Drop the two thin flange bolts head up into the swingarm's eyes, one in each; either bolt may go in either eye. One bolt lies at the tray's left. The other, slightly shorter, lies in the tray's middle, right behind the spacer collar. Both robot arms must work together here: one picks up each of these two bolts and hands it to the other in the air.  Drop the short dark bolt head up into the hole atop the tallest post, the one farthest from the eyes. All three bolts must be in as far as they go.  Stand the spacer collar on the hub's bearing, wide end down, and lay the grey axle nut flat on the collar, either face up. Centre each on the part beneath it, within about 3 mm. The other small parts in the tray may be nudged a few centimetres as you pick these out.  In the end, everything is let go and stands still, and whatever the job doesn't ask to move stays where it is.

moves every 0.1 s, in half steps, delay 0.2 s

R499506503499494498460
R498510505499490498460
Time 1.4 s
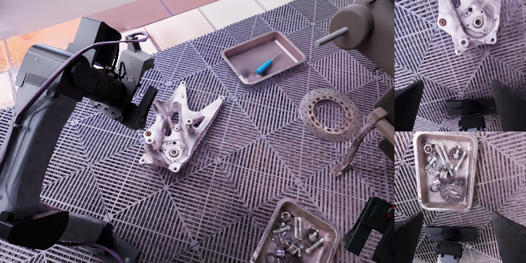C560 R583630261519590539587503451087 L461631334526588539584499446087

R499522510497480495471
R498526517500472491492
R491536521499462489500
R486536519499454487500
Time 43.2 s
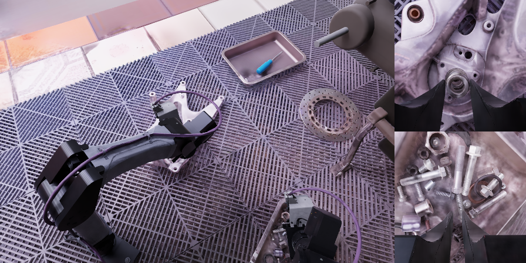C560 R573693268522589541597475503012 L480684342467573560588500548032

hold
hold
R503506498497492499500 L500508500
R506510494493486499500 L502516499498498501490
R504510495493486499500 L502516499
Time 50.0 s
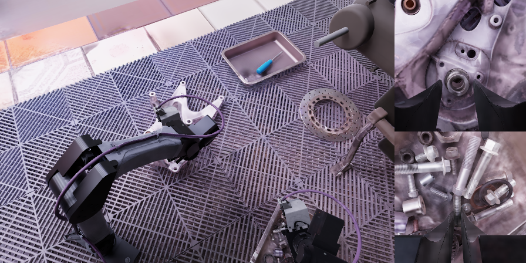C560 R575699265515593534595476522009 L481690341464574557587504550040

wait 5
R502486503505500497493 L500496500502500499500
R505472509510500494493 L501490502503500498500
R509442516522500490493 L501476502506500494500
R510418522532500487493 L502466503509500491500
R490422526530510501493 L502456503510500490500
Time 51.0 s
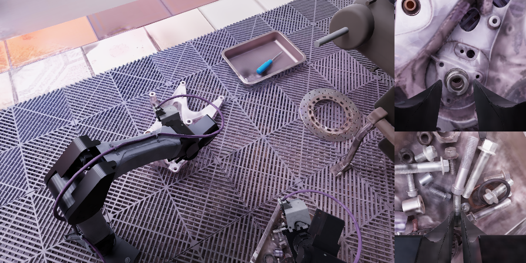C560 R576698266517592537594474521009 L481689341465574558587502550040

R468438529524518519493 L502452503512500489500
R449458533515526535493 L501452502511500487500
R441454546517530543493 L500450500511498487500
R438458548513532548493 L501452497512502489485
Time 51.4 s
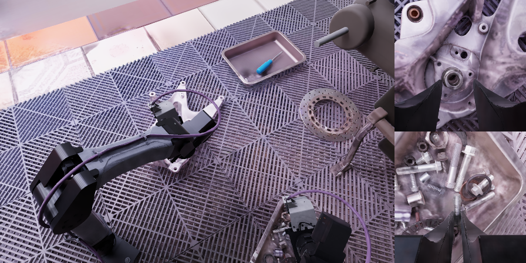C560 R574689268519587545595473514009 L482681342470572563587493549040

R433466544508532551493 L504454495510504490485
R431470541503534551493 L508460489510508492491
R430466539503534551493 L514466483510512494500
R430466539500536550493 L517470477510516497500
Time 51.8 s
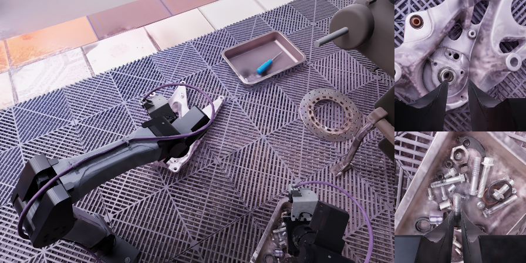C560 R565685272507589545600493499009 L482672342477569568586482548025

R429464537498536549493 L518474474509516500500
R429464537495536549493 L516474475510516501500
R430462534492538548493 L514476476512516500500
R430460534490538547493 L512476477513516502500
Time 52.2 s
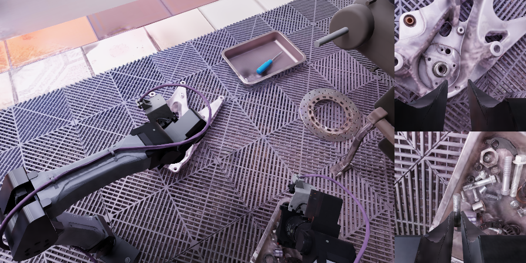C560 R556683275494591541597514483009 L485665339486566574588475540025

R432460533488538548493 L511478475511516503500
R432458533487538546493 L511480475511516503500
R432458531484538545493 L510480474511516503500
R432456531480538543493 L510480474511516503500
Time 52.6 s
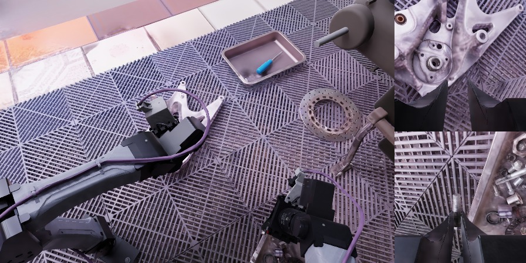C560 R547680278481592535588532464009 L488660335495562578590470530025

R432456531479538541493 L509480475512516505500
R434456530478538539493 L509482475512516505500
R436456529476538539493 L509484475512516505500
R439456530473538538493 L508484473511516503500
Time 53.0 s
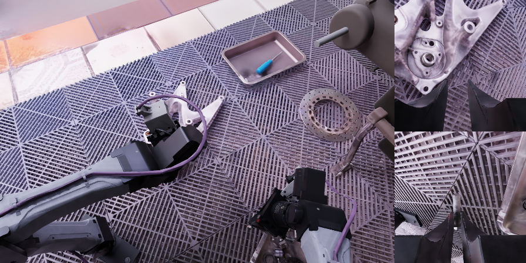C560 R538676281470591528573541445009 L490656330504557582592466520025

R439456530473538538493 L508486473511516503500
R439456530472538536493 L508486473511516503500
R440454529469536535493 L508486473512516505500
R440456529468536534493 L505488472512516505500
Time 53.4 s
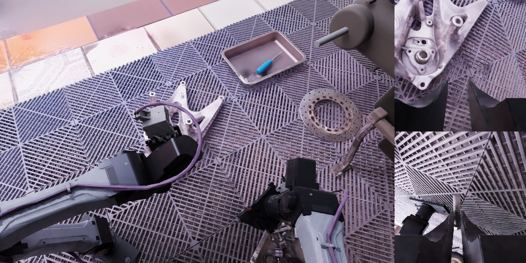C560 R530672283460589520555541427009 L491652326513552585592463509025

R443456529467536532493 L505488472512516505500
R444456527465536531493 L503488473511516503500
R445456528464536529493 L506490474511516503500
R447458527463536528493 L505492472512516505500
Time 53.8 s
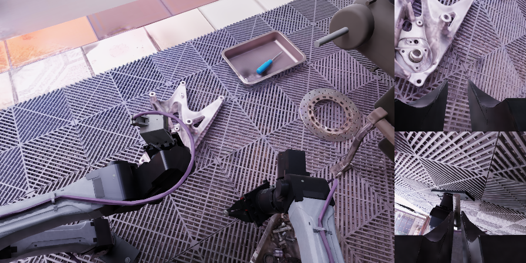C560 R522668286450586511536532413009 L493648321522546586592460498025

R447460527462536526493 L505494472512516505500
R449460528459536525493 L502494471512516505500
R449462528458536523493 L501492472511516503500
R449462528458536523493 L502494471511516503500
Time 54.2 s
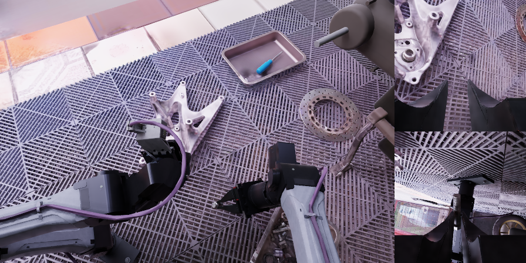C560 R515665289443582504519517403009 L494645316532540586590459486025

R451462527455534523493 L503496473511516503500
R453464526454534521493 L502498471510516506500
R456468527456532520493 L503500473510514506500
R464472522468524516493 L504502482507510505500
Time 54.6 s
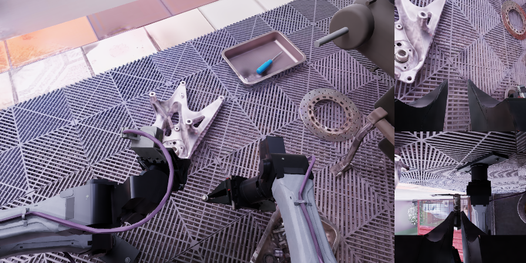C560 R509662291436577495502496400009 L494642311541534585587457476025

R468472520471522514493 L503504485507508505500
R471472518475520512493 L503506485506508506500
R473474517476518511493 L503506485506508506500
R475476516477516513493 L502506487506508506500
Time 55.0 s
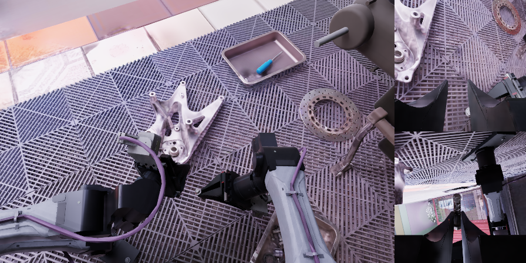C560 R505660293432572490492479403009 L494641307547531583585457468025

R475478516477516513493 L505508488506508506500
R480480513483512510493 L504508491503506505500
R482480512485510510493 L507510492501504506500
R482478512487508510493 L507512492501504506500
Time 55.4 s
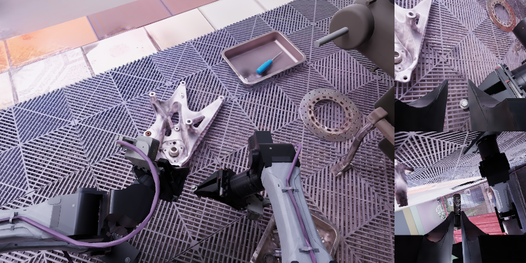C560 R502659294429569487486468406009 L493640305550528582583458464025

R482480512489508509493 L507512492501504506500
R483480510491506509493 L506512494501504506500
R486482508495506507493 L507512496501502506500
R489482509497504506493 L507510496501502506500
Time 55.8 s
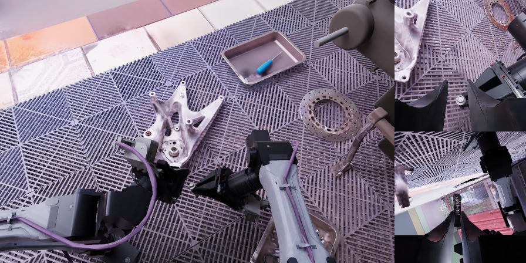C560 R501659295427567486484463408009 L493640304552528581582457462025

R490484508497504506493 L507510496501502506500
R490484508497502506493 L505510497
R490484508497502506493 L505510497
R490484508498502505493 L505510497
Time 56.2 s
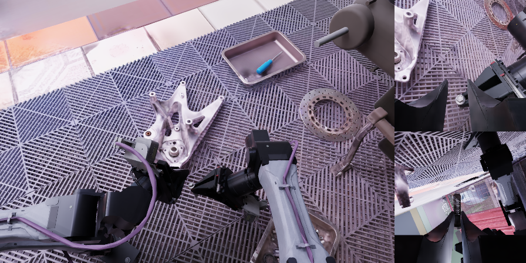C560 R500658295427567486483462409009 L493640304552528581582458462025

R490484508498502505493 L505510497
R490484508498502505493 L505510497
R490484508498502505493 L505510497
R490484508498502505493 L504508500
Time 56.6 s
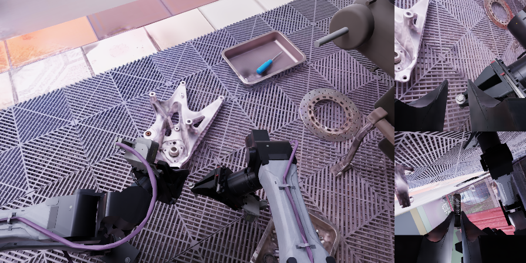C560 R500658295427567486483462409009 L493640304552528581582458461025

R490484508498502505493 L503506501
R491488505498502505493
R495494503
hold
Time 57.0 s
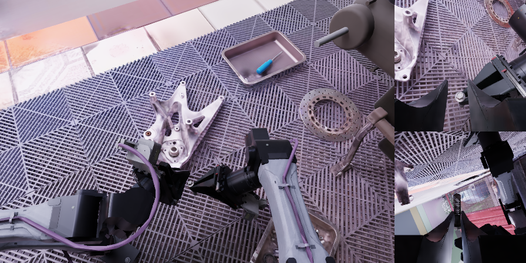C560 R500657296426566486483462409009 L494641304552528581583459461025

hold
hold
hold
hold
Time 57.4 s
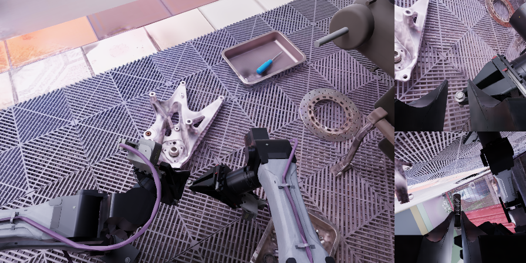C560 R499656296425565487483462409009 L494641304552529581583460461025

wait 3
R497494499500500504493 L503504498498502501500
R493488499501500506493 L504506495
R495488498 L504506495
R495486498503500505493 L506506494497504502500
R495484498503500505493 L506506494497506502500
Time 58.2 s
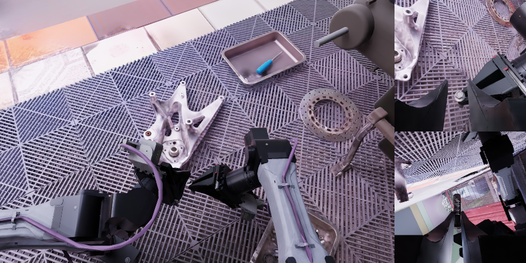C560 R499656296424564487483461409009 L494642304552529581583461461025

R493482499504500507493 L509508491496506500500
R491480500507500508493 L508508489494508501500
R494480501507500508493 L508512486495510503500
R494480501507500508493 L508512486493510504500
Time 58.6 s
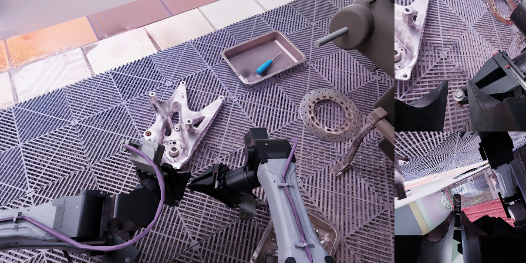C560 R498655296422561487484460410009 L495643304552530580583461461025

R496482500507500505493 L507510487495508503500
R498486501506500503493 L506508490494508501500
R499488498 L506504490496506500500
R499488498 L504504491496506500500
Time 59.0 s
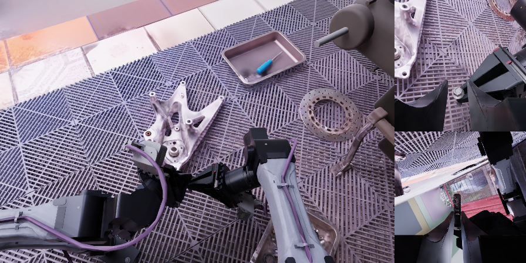C560 R497653296420559487485460410009 L495644303553532579583462459025

R499490498507500501493 L503502494496504500500
R499490498507500501493 L503502494496504500500
R501490497 L503502494496504500500
R501490497 L503500494497504499500
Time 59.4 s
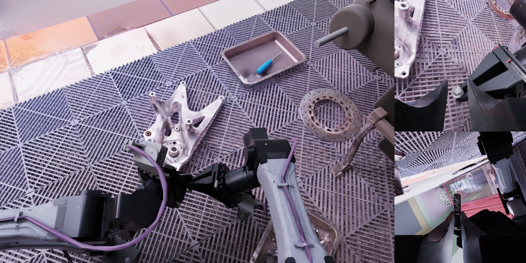C560 R497653297420559487485460410009 L495644303553532578583462459025

R500490496 L503500494496504497500
R501490497 L503498494
R500490496 L503498494
R500490496 L503498494
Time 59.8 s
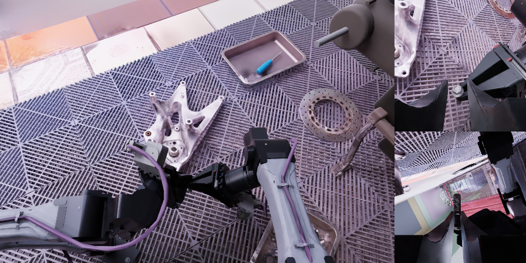C560 R497653297420559487485460409009 L495645302553532578583463459025

R500490496 L502498495
R500490496 L502498495
R500490496 L503502496498502501500
R500490496 L502506499
R501490493 L502508499
R501492493 L501508497497500502500
R500494496 L501506497
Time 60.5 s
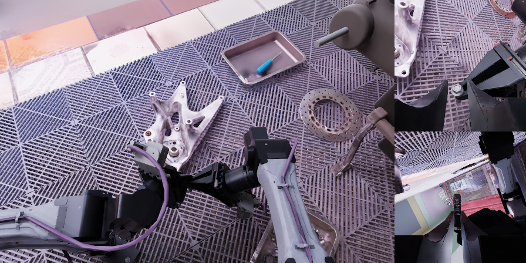C560 R497653297420559488485462409009 L496645302553533578583463459025

R500494496 L501506497
R500492496 L503504496
R500492496 L503502496
R500492496 L503502496
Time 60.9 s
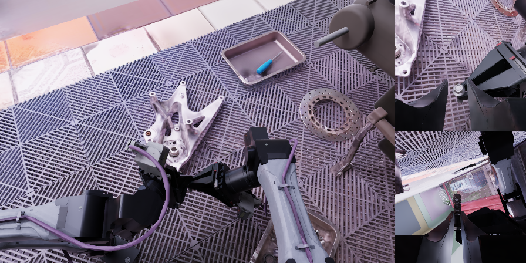C560 R497653297420559488485462409009 L495645302553533578584464459025

R500492496 L503502496
R500492496 L503502496
R500492496 L503502496
R500492496 L503502496
R500492496 L503502496
R500494496 L503502496
R499494498 L503500496
R499496498 L503500498
L503500498
L504500495
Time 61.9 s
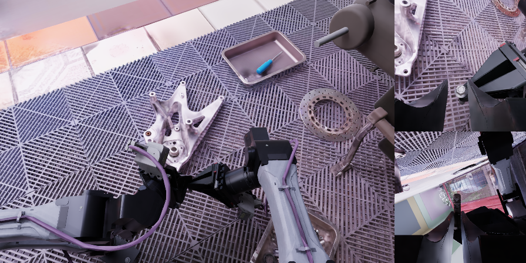C560 R497653296421560488485462409009 L495646303552534578584464460025

R498496501 L503500496
R498496501 L503500498
R498496501 L503500498
R498496501 L503500496
R498496501 L503500496
R498496501 L503500498
R499500503 L503500496
R498504505 L503500496
R497506506503500501493 L503500496
R498508508 L503500496
R497508504 L504500495
R497506504 L505498497
R497506504 L505498497
